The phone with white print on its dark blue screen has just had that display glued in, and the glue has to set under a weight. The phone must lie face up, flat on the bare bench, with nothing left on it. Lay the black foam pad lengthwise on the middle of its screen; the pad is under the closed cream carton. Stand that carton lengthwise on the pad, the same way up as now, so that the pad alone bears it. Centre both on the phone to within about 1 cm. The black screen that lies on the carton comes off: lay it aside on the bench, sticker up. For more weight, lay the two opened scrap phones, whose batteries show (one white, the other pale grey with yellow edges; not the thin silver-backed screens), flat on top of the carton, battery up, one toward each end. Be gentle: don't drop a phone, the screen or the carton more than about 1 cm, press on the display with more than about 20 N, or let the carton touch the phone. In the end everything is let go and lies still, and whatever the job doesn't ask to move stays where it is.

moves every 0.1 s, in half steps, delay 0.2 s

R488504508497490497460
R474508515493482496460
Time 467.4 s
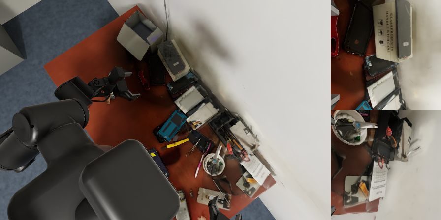C581 R571724186550559563578500437107e468663122 L472727316575561526537495407107e381663238

R459514520488472495460e533464444
R452516525487468494460e544458435
R446520525484464494461
R445520527484464494473
R447516528485464493488
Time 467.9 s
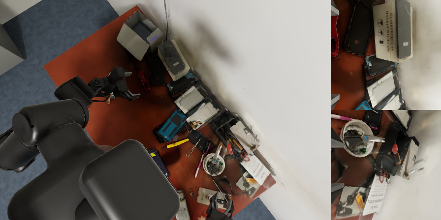C581 R564726190541562567589491454048e473658114 L472727316575561526537495407107e381663238

R448514529487464494500
R448516529487464494500
R448514529487464494500
R447514531487464494500
R448514529485464493500
